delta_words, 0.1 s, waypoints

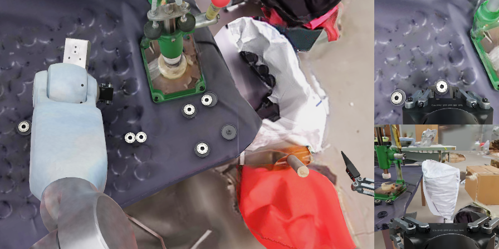R 335 1105 238, -43 29 85, 89 0 45, 103. L -182 1188 356, 4 96 29, 99 0 -12, 28. Camera 1215, 0 97 23, 100 0 0

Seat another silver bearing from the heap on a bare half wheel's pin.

L right 15 up 15 near 16 ccw 11
